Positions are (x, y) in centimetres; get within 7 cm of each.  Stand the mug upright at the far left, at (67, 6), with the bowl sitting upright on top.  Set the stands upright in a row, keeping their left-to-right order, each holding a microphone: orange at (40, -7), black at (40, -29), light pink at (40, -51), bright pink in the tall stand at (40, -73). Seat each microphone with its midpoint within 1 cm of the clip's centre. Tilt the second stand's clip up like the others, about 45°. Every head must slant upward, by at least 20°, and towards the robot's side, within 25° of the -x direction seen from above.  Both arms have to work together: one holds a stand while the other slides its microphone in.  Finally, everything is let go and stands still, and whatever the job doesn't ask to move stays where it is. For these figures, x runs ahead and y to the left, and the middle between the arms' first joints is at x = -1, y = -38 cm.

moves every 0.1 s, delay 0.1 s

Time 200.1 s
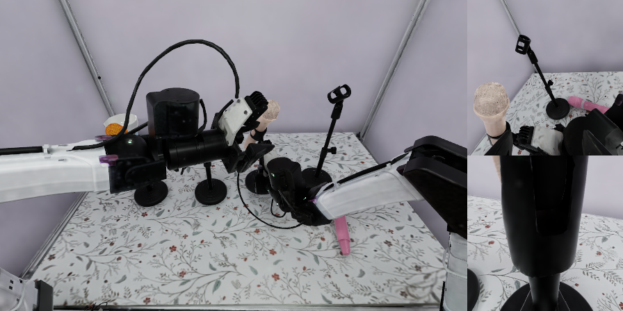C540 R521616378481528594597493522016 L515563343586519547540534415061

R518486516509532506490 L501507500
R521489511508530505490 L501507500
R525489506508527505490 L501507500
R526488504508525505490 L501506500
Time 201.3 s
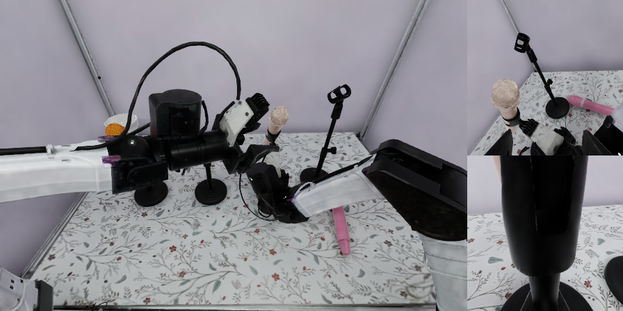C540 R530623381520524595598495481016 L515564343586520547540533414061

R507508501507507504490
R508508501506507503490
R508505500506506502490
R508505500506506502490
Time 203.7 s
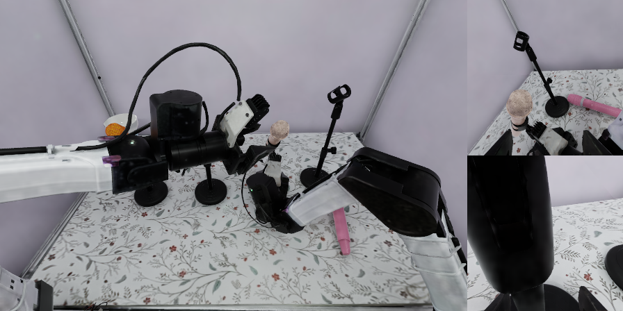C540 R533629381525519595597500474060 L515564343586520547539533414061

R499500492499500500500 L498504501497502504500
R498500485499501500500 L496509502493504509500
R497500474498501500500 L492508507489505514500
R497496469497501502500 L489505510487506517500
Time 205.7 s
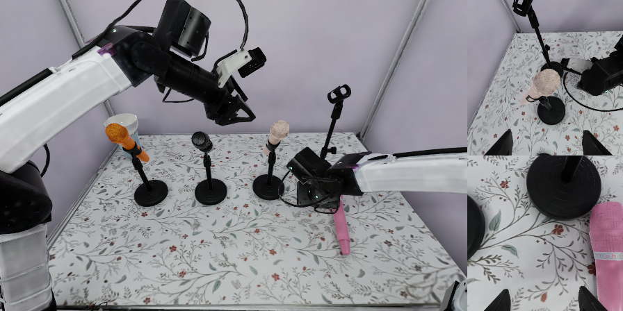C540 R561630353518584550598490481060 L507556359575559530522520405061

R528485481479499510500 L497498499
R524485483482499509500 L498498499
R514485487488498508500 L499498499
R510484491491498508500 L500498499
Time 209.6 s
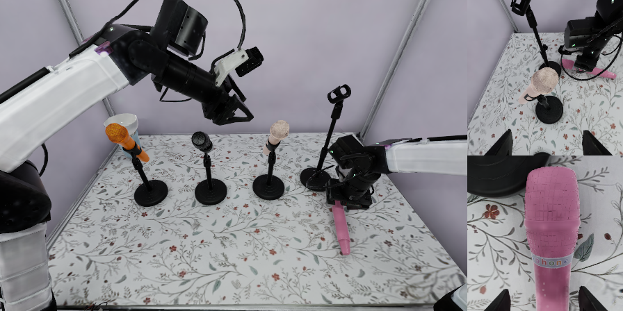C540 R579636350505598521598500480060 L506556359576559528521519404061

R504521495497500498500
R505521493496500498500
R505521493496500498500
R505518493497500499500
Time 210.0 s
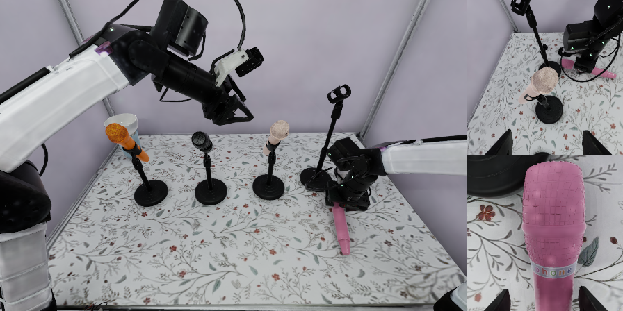C540 R579639350505598520598499481060 L506556359576559528521519404061

R504516493497500499500
R504513493
R504512494
R504512494
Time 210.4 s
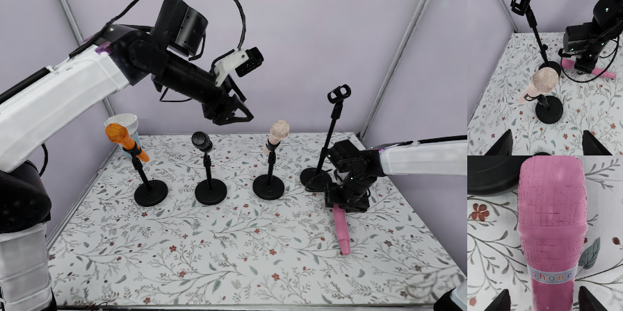C540 R579640350505598519598498480060 L506556359576559528521519404061

R504512494
R503510494
R502507496
R500502499
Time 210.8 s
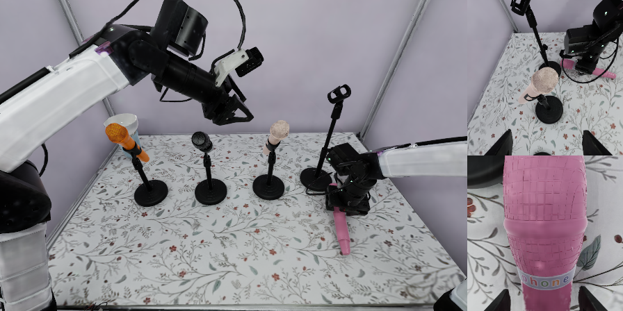C540 R580643348506598517598497480060 L506556359576559528521519404061

hold
hold
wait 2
R500500500500500500494
R500500500500500500494
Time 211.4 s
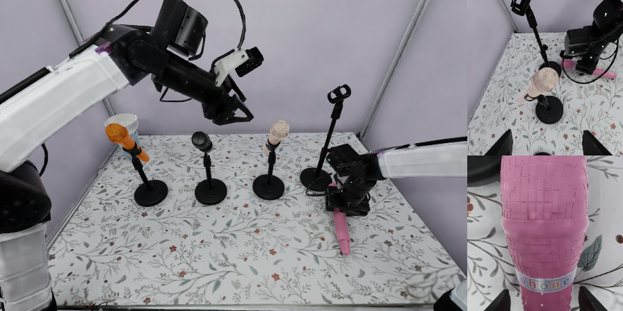C540 R580643349506598517598497481059 L506556359576559528521519404061

R500500500500500500488
R500500500500500500488
R500500500500500500488
R500500500500500500488
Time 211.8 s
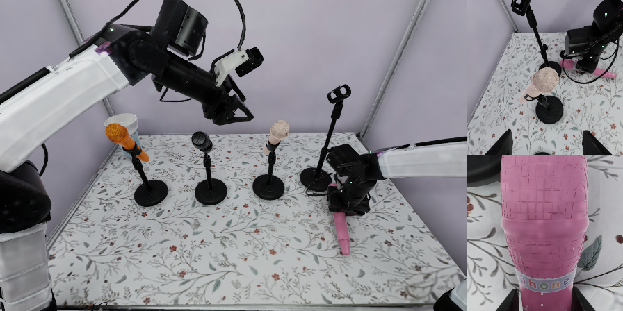C540 R580643349506598517598497481044 L506556359576559528521519404061

R500500500500500500488
R500500500500500500488
R500500500500500500488
R500500500500500500494
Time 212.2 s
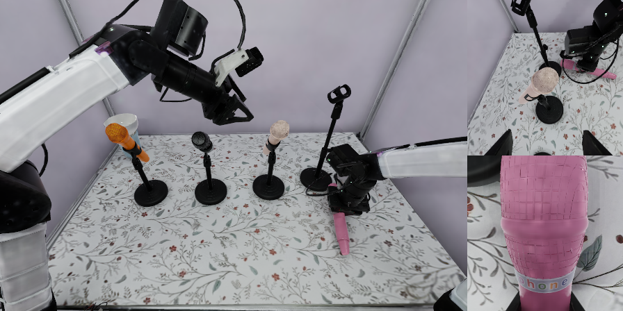C540 R580643349506598517598497481034 L506556359576559528521519404061

R500500500500500500494
R501492496498500499494
R502484492497500499504
R497475493497503499500
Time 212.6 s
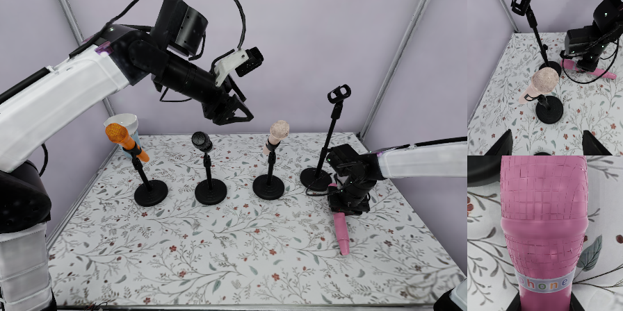C540 R580643348506598517598497481033 L506556359576559528521519404061

R491467495499505500500
R477466496502511500500
R464470495504516501500
R455477490504517501500
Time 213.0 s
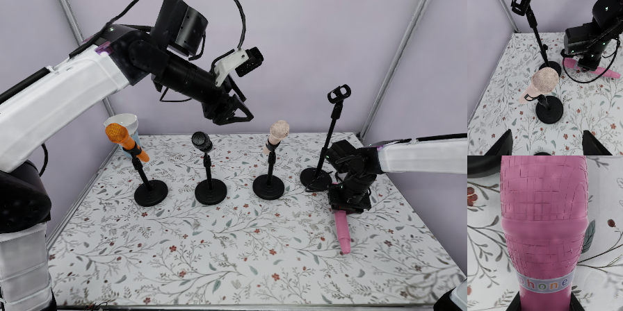C540 R577639346507599513597496477033 L506556359576559528521519404061

R456482488503519500500
R460486489503520499500
R461489488502520498500
R462490486502519498500
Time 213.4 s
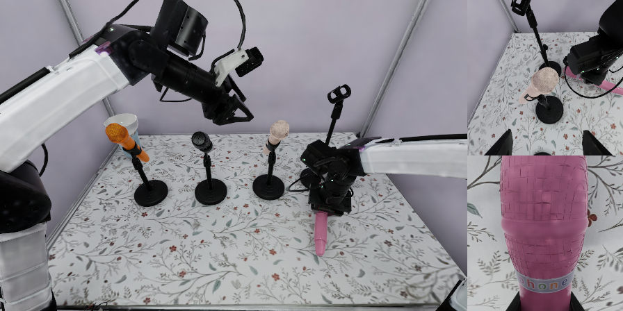C540 R560635342507599514594499465033 L506556359576559528521519404061

R461490485503518499500
R474490490503515499500
R474490489503515499500
R472489489503515498500
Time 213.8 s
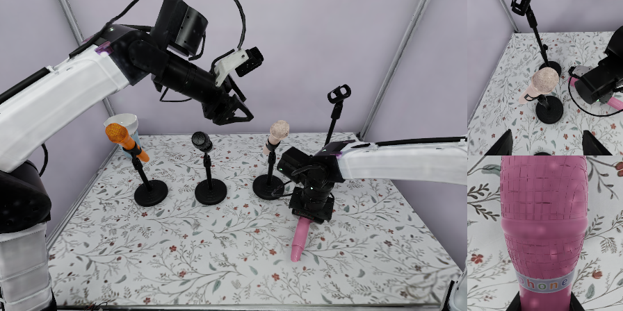C540 R549635337507599513590499457033 L506556359576559528521519404061

R463488486504514498500
R470489488504511498500
R472490487503512499500
R474491487503513498500
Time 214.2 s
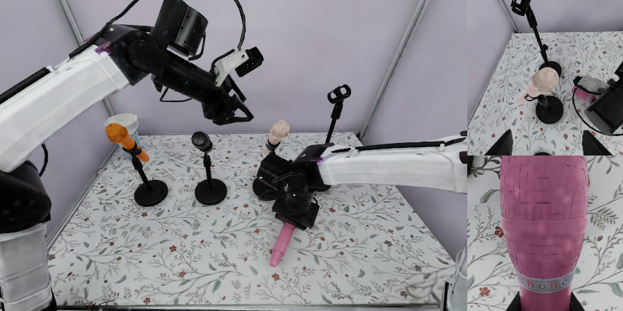C540 R538634332507599513587500450033 L506556359576559528521519404061

R466490486504514499500
R460491482504512499500
R460491480504512500500
R471491485504512499500
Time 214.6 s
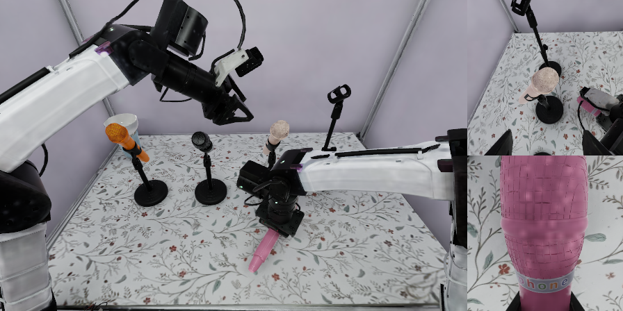C540 R526633327507599513582502443033 L506556359576559528521519404061

R473493487505511499500
R475494488505509499500
R481494492505507499500
R485501494504506500500
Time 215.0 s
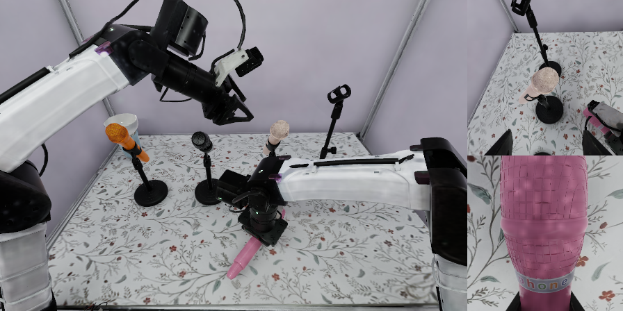C540 R515634323506599514578504438033 L506556359576559528521519404061

R490505497504505500500
R491506500504504500500
R492508501505503500500
R494507501505502500500
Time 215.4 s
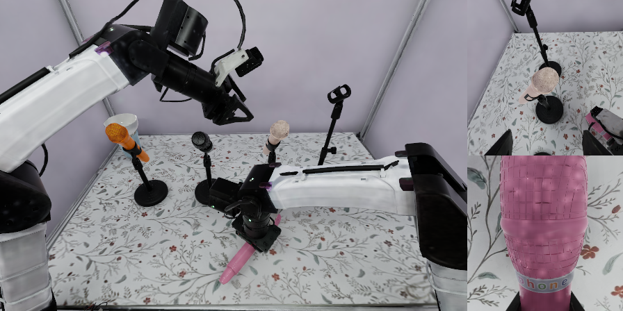C540 R512637321506599514577504436033 L506556359576559528521519404061

R497506501504502500500
R500505501504502499500
R503507500503502497500
R504508499503502497500
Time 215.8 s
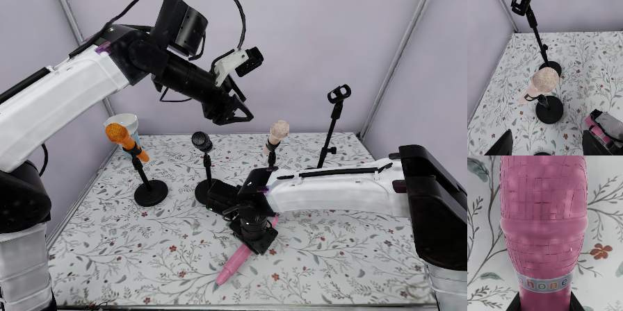C540 R511639321504599515576507436033 L506556359576559528521519404061

R504508499503502497500
R505507498503502497500
R505506499503502497500
R504504499503501497500
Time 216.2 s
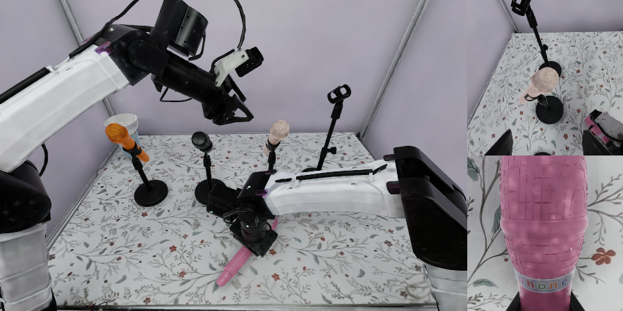C540 R511641321505599515576506435033 L506556359576559528521519404061

R504502499503501497500
R504501499503501497527
R504500499503501497527
R504500499503501497520
